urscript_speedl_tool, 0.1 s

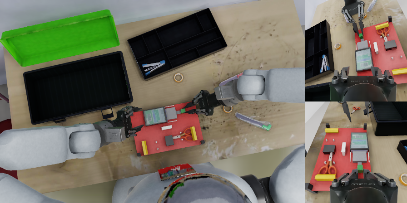R 119 1287 231, -66 74 -13, -19 0 98, 14. L -41 1232 197, 54 77 35, 13 34 -93, 59. Camera 1343, 0 98 20, 100 0 0

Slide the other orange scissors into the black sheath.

speedl(in_tool([-0.005, -0.001, -0.004, 0.00, 0.00, 0.00]), a=5) # right
rq_move(255) # right
speedl(in_tool([-0.172, 0.034, -0.101, 0.19, -0.24, 0.45]), a=5) # left
rq_move(107) # left
